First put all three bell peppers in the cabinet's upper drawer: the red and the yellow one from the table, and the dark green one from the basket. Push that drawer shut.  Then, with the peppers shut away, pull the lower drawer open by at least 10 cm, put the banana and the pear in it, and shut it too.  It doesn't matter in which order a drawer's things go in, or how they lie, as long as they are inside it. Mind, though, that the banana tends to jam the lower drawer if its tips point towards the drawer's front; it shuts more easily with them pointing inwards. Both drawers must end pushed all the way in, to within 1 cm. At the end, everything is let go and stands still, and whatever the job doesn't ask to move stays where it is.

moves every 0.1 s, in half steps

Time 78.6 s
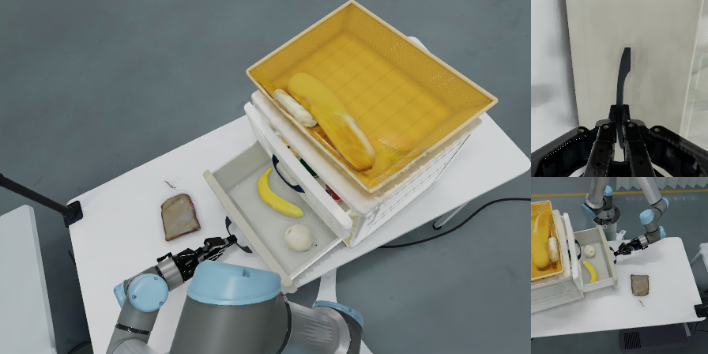C565 R441740306574541554466591476008

R584500561
R584500561
R584500561
R584500561
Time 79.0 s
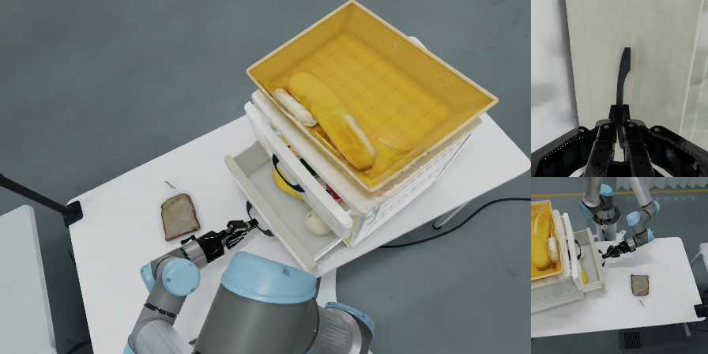C565 R456740317574541554466591476008

R573500555
R563500546
R548500536
R544500530
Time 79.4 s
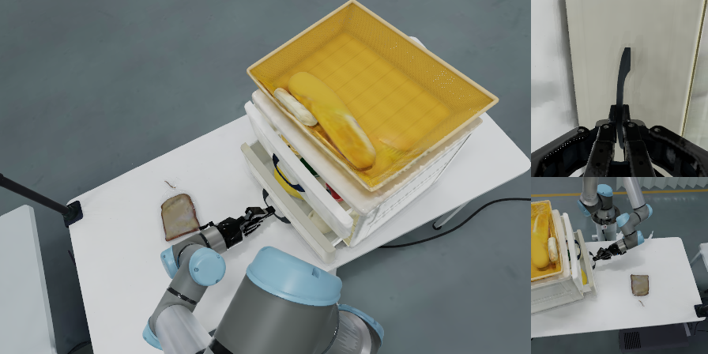C565 R467740326574541554466591476008

R538500528
R538500528
R538500528
R538500528
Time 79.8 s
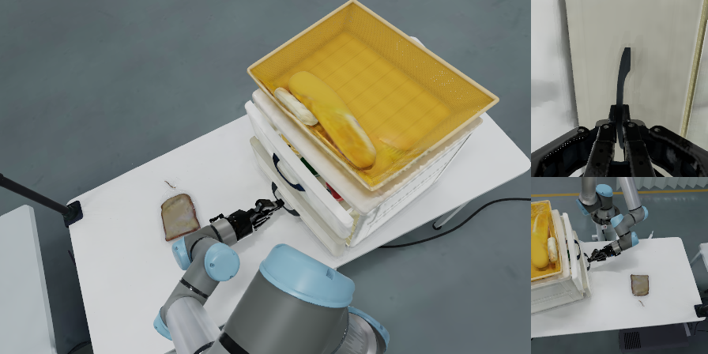C565 R474740331574541554466591476008

R535500525
R531502521
R517502511
R509502506
